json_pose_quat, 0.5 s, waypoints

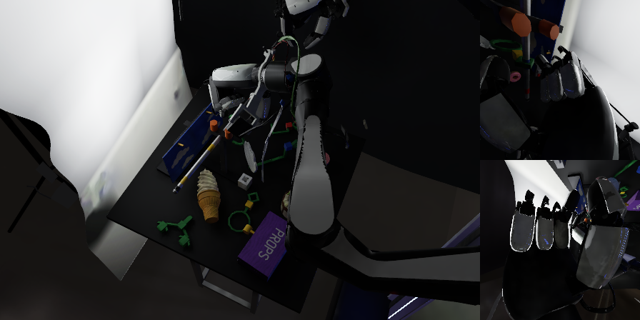R 428 -290 203, -12 56 -82, -98 -21 -1, 17, tips 36 92 69, 38 50 74, 22 74 7, 37 72 -7, 50 71 -23. L 493 -47 158, 1 0 -100, 99 -17 1, 46, tips 23 -106 80, 23 -35 81, 19 -76 9, 34 -74 0, 49 -77 -18. Camera 273 443 832, 21 -50 -84, -92 -40 0
{"right": {"position": [0.428, -0.290, 0.203], "rotation": [0.192, -0.743, 0.597, 0.233], "gripper": 0.017, "thumb": [0.036, 0.092, 0.069], "index": [0.038, 0.050, 0.074], "middle": [0.022, 0.074, 0.007], "ring": [0.037, 0.072, -0.007], "little": [0.050, 0.071, -0.023]}, "left": {"position": [0.493, -0.047, 0.158], "rotation": [0.005, 0.764, 0.645, 0.005], "gripper": 0.046, "thumb": [0.023, -0.106, 0.080], "index": [0.023, -0.035, 0.081], "middle": [0.019, -0.076, 0.009], "ring": [0.034, -0.074, 0.000], "little": [0.049, -0.077, -0.018]}}

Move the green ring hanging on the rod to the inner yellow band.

{"right": {"rotation": [0.193, -0.743, 0.597, 0.234], "gripper": 0.021}, "left": {"position": [0.492, -0.050, 0.159], "rotation": [0.006, 0.765, 0.644, 0.005], "gripper": 0.015, "thumb": [0.024, -0.098, 0.078], "index": [0.024, -0.042, 0.080]}}
